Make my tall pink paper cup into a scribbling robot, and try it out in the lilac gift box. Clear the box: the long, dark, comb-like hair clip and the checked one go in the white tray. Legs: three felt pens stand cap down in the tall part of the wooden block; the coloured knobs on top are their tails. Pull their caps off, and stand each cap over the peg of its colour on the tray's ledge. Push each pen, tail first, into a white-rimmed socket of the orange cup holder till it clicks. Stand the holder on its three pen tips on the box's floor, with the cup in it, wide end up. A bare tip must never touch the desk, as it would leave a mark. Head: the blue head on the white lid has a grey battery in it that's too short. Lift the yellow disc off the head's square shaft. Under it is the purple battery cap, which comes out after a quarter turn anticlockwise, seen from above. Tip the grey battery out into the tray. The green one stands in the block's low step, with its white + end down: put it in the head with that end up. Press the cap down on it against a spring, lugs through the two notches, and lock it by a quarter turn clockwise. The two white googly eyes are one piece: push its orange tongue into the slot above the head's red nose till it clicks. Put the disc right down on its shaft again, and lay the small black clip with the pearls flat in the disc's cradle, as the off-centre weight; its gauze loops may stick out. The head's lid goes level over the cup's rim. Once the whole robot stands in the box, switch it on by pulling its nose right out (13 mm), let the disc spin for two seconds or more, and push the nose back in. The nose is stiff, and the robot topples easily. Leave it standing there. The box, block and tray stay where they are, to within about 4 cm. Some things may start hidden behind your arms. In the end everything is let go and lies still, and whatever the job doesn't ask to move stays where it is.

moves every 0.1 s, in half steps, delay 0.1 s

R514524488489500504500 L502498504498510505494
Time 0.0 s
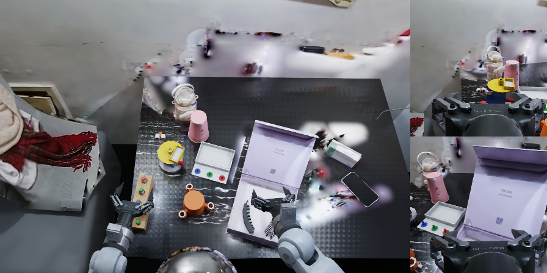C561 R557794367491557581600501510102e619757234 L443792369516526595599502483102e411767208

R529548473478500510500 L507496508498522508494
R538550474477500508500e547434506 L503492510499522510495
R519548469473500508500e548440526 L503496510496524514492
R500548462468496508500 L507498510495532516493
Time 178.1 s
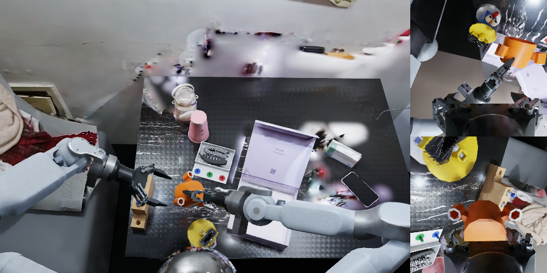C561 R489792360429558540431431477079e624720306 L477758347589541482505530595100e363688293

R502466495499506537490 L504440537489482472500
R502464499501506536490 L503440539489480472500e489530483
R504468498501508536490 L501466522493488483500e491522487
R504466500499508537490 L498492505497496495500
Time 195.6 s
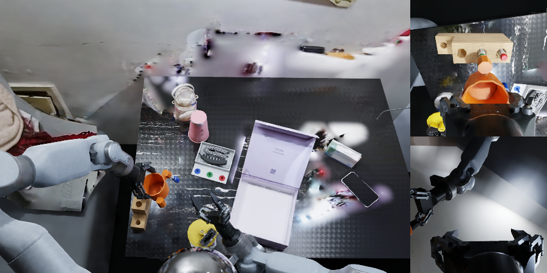C561 R496757347445439557560424477101e615764277 L458798365541591502510493599084e389662314

L503528501
L502528499
L502522499
L501518502
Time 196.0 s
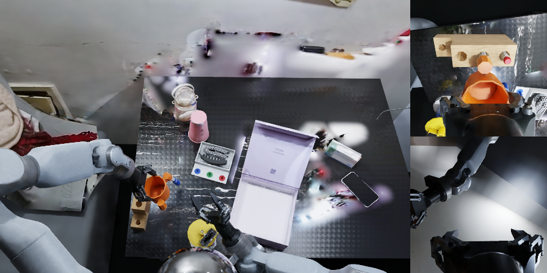C561 R496757347445439557560424477101e615764277 L458803365541591502510493599084e390664317

L501510502
L499508503
L501512502
L500516500
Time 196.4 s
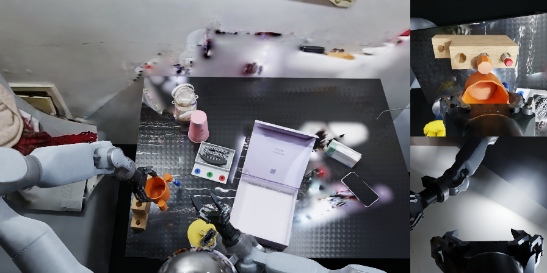C561 R496757347445439557560424477101e615764277 L459805365541591503510493599084e390665318

L498518496
L500510500
L499506498
L496504497
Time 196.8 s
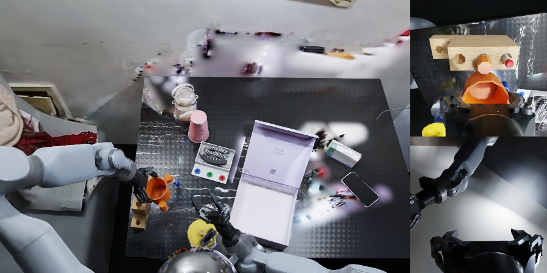C561 R496757347445439557560424477101e615764277 L459807365541591503510493599084e390667319

L496504497
L496504497
L496504497
L496504497
L496504497
L496504497
L496502497
L497502499
L497502499
L496502497
L496502497
L497502499
L497502499
L496466497
L496428497
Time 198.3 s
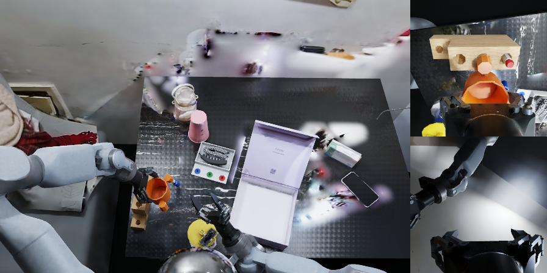C561 R496757347445439557560424477101e615764277 L459807365541591502510493599084e390666318

L505402504
L505402504
L504404503
L504404503
